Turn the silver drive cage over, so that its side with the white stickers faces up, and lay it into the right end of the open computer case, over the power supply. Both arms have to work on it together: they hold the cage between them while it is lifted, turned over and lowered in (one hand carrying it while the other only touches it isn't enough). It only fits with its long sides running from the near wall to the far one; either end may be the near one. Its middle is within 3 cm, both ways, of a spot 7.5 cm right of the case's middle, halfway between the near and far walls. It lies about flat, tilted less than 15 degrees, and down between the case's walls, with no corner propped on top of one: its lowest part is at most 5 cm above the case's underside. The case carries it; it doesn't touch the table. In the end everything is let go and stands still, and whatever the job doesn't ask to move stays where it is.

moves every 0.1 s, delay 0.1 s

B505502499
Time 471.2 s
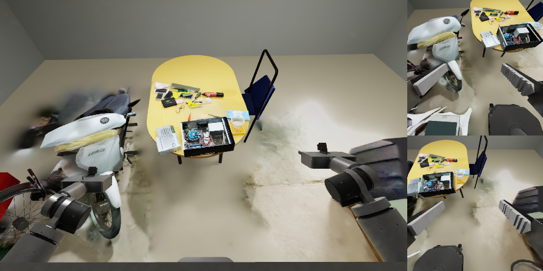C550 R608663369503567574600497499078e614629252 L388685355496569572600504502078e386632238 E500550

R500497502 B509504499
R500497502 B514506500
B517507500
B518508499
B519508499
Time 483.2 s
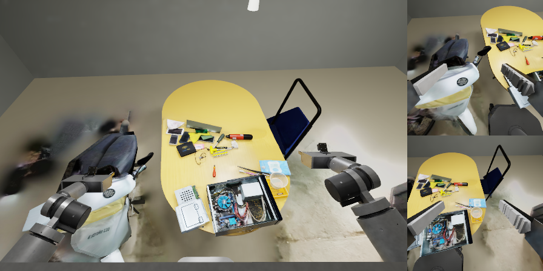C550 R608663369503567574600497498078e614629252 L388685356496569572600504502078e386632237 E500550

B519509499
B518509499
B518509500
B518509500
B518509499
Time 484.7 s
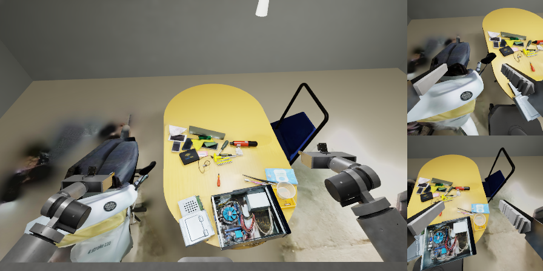C550 R608663369503567574600497498078e614629252 L388685356496569572600504502078e386632237 E500550

B519509500
B519509499
B518509499
B518509500
B518509500
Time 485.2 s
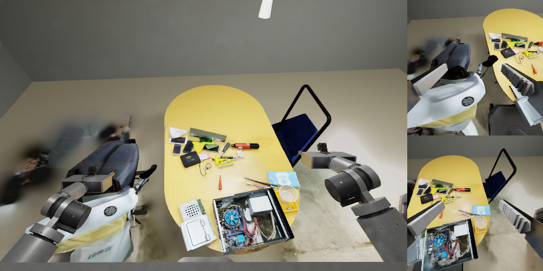C550 R608663369503567574600497498078e614629252 L388685356496569572600504502078e386632237 E500550

B518509499
B519509499
B519509499
B519509500
B519509500
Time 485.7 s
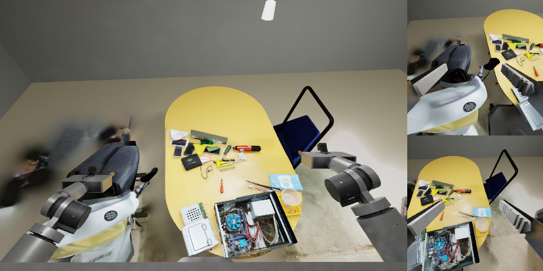C550 R608663369503567574600497498078e614629252 L388685356496569572600504502078e386632237 E500550

B518509499
B518509499
B518509499
B519508500
B519508500
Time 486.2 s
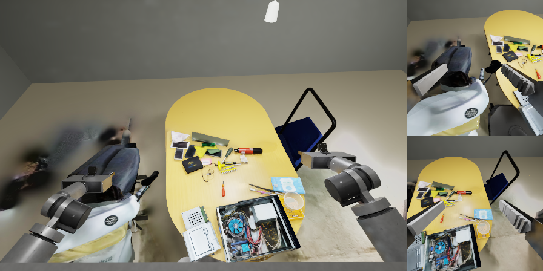C550 R608663369503567574600497498078e614629252 L388685356496569572600504502078e386632237 E500550

B519509499
B519509499
B518509499
B514507500
B509505500
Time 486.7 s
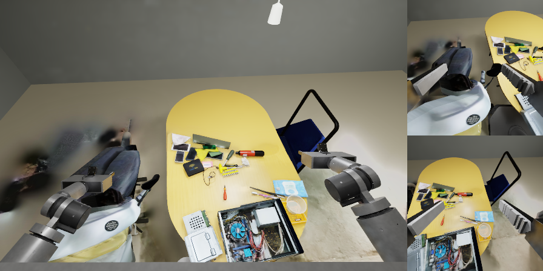C550 R608663369503567574600497498078e614629252 L388685356496569572600504502078e386632237 E500550

B505503500
hold
hold
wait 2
R497503496501499500500 L501504496501501501500
R494506492502498500500 L503508492502502503500
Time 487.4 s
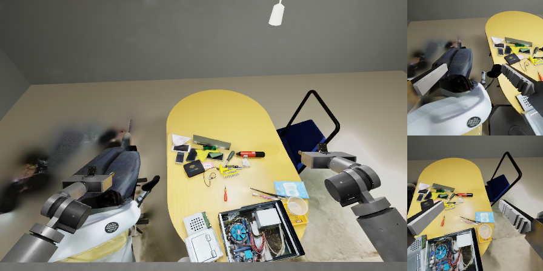C550 R607663369503567574600497499078e614629251 L388685355496569572600504502078e387632237 E500550

R493508490503497500500e516499485 L504510490502503503500
R492508490503497500500e521497486 L504509490502503503500
R494508489502497499500 L504509490503503503500
R493507490502497500500 L504509490503503503500
R493508490502497500500 L503509490502502503500
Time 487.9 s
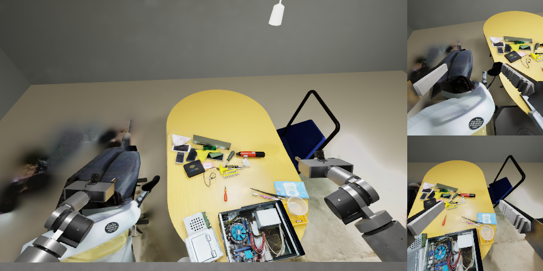C550 R604667364499563577600497503078e619629244 L390690351496565576599509497078e390632231 E500550

R494506492502497500500e511498490 L503508492502502503500
R494506492502497500500e512497491 L504508493502502503500
R494507491503497499500 L504508492502502503500
R492508491503498500500 L504509491502502503500
R492508490502497500500 L505509491502503503500
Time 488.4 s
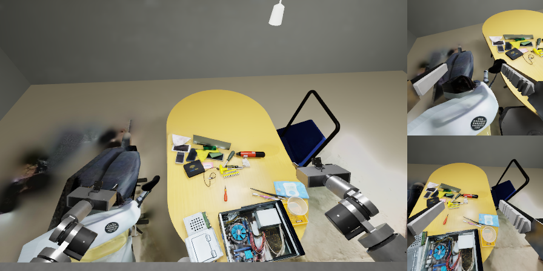C550 R600670360495559580600497509078e621629238 L392694347496562578599516493078e395632226 E500550

R493508490502497500500e502499487 L505509491503503503500e510498491
R492508490503497500500 L504509490503502503500
R492508490503497500500 L505509490502502504500
R494507492 L504507493502502503500
R494506493502498501500 L505507493502503502500
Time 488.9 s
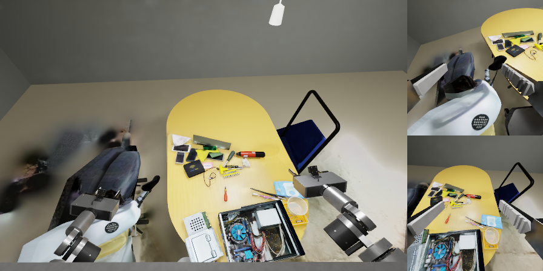C550 R596674355491556583599497513078e620629231 L394699342495558581597522490078e404631222 E500550

R493507492503497501500 L505509492502504503500
R492508490502497500500 L505509492502504503500
R492508490502497500500 L506508492503504503500
R492508491503497500500 L506508492503504503500
R492508491503497500500 L506508492503504503500
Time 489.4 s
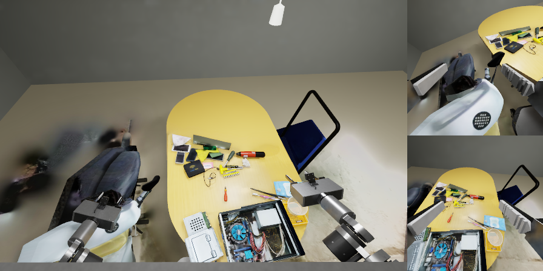C550 R593678350486552585598497518078e617629225 L396703337498554584595528484078e413629222 E500550

R495505494 L503505496502502502500
R495505494501498499500 L504505496501502501500
R493507492502496498500 L505507494502504503500
R492508491503495498500 L505508492503505503500
R492508491504496497500 L506508493503504502500
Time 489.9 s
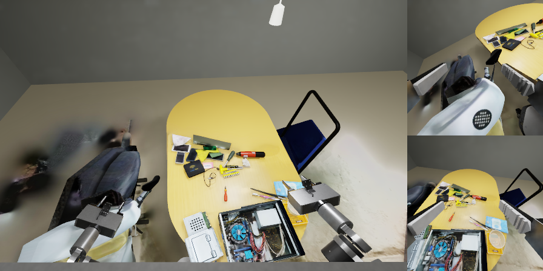C550 R589681346482548586597494524078e613629221 L399707334501551586591534478078e418628225 E500550

R492508491503496497500 L505509492503504503500
R494505493502497499500e494500495 L504505495502503502500e494502498
R495505494502497498500 L503505495502503502500e492502497
R493507492503495497500 L504508493502504503500
R492508491504495497500 L505509492503504503500
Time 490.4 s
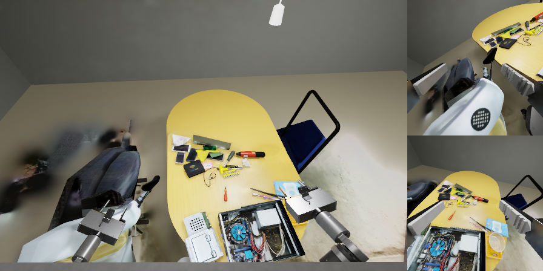C550 R585685342477544587594488531078e606629217 L402711330505547588587541473078e417628226 E500550

R492508491504496497500 L506508493503504503500
R491508491503496497500 L505508493503504503500
R494505495502497498500 L503505495502503502500
R495505495502497498500 L503505496501502501500e491502498
R493507492502496496500 L505507494501503503500e490503499
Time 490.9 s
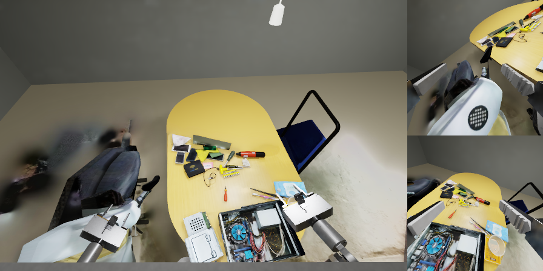C550 R582688338474541587591481536078e601629215 L404715327509544589583546470078e414629228 E500550

R492508491502495496500 L505509491501504503500
R492508492502495497500e484500501 L505509492502504503500
R492508492502495497500e482500501 L506509493502504503500
R492507493502496496500 L504506495501503502500
R494507493502497497500 L504506495501504503500
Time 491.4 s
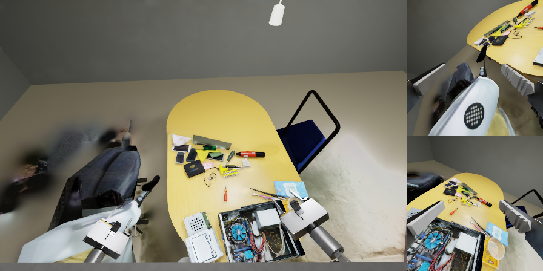C550 R578692334469540586586474543078e595629215 L407719323513542590578551465078e410630230 E500550

R492508492502496496500 L506508494501504504500
R491508492502495496500 L506508494501504503500
R492508492501495496500 L506508494500504503500
R493508492501496496500 L505508494500504503500
R493508493501496497500e486500504 L505507494501504503500
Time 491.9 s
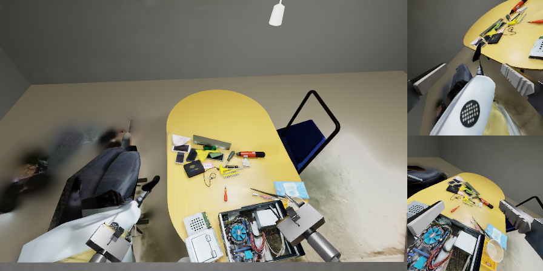C550 R574697330465539585580466549078e592629216 L410724319516543589572556460078e406631235 E500550

R492508493502496497500 L505507494501504503500
R492508493502495496500 L505507495501504503500
R491508493502495496500 L506507496501504503500
R492509492502496496500 L507510493501504503500
R489508492502496497500 L506509494501504503500
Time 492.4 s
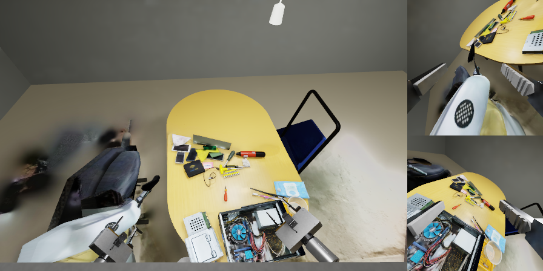C550 R571700326461539583574459554078e584629218 L413727316521543588565561455078e401631242 E500550

R492509492502496497500 L506510493501504503500
R491508494502495497500e491508501 L506508494501503503500
R492511493502495496500 L506510493501504503500
R492509493503496496500e502514487 L506509493501504503500
R492511491503496496500 L507511492501504504500e520520447
